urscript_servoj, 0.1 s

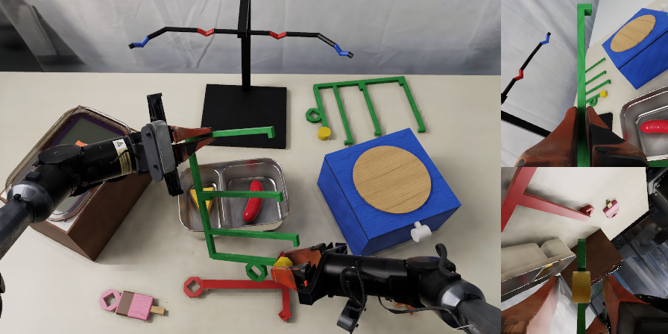R joints 10 83 -20 95 55 78, 202 -81 138, 24 85 -47, -66 50 56, 45. L joints -6 97 -59 80 -53 -14, 388 54 251, 45 -86 -24, -71 -18 -68, 8. Camera -20 -20 849, 50 0 -86, 1 -100 0
servoj([0.1713, 1.4415, -0.3478, 1.6539, 0.9535, 1.3635]) # right
rq_move(145) # right
servoj([-0.0986, 1.6853, -1.0250, 1.3965, -0.9198, -0.2492]) # left
rq_move(236) # left

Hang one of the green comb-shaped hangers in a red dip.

servoj([0.1897, 1.4472, -0.3556, 1.6825, 0.9328, 1.3272]) # right
rq_move(155) # right
rq_move(255) # left
